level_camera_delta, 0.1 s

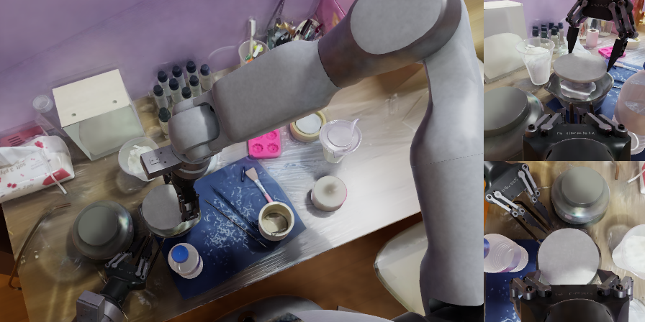R -148 896 259, -27 95 -13, -44 0 90, 93. L -209 935 182, 27 52 81, 95 0 -31, 18. Camera 999, 0 93 37, 100 0 0

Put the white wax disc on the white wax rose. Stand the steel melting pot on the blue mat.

R500503502500500500459 L500500500500500500502
